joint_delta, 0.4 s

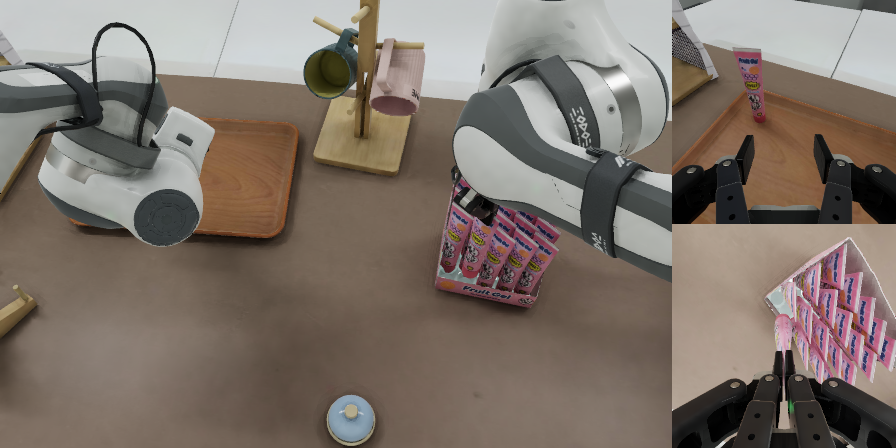R joints 65 1 -35 -111 -3 112 -14, 486 -134 208, 1 -2 -100, 73 -68 3, 5. L joints -14 1 -3 -134 104 147 -130, 625 368 137, 77 38 -51, 45 -89 1, 57. Camera 2 2 851, 57 7 -82, 12 -99 -1

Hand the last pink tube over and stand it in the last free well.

R493515495494515523467495 L523577523562534495472501
